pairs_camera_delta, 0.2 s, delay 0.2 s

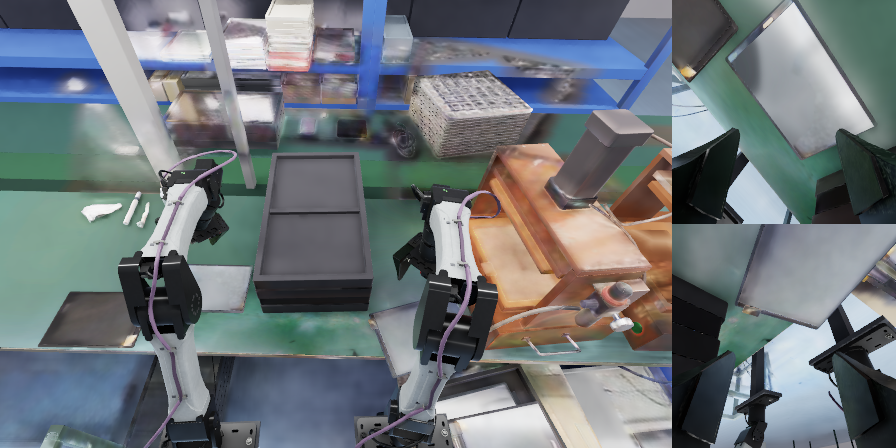R 194 147 802, 5 70 72, 67 51 -54, 87. L -361 61 866, -53 45 72, 60 -40 70, 87. Camera 865, 1 -66 -75

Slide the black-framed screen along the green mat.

R: position x=+2 y=-40 z=-31 rotation rx=+10.9 ry=-7.2 rz=-9.3 | L: position x=-16 y=+3 z=+43 rotation rx=+4.6 ry=-15.3 rz=-5.8
